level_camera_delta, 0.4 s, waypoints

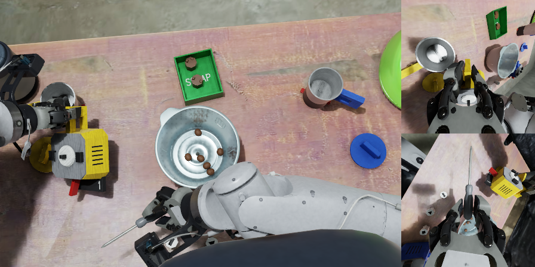R -85 914 46, -64 76 -6, -53 -38 76, 24. L -261 945 255, 50 79 34, 86 -49 -13, 14. Camera 1082, 0 98 22, 100 0 0

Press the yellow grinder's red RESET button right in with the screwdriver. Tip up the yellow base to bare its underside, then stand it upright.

R457591472478498478476 L545535489487513536486
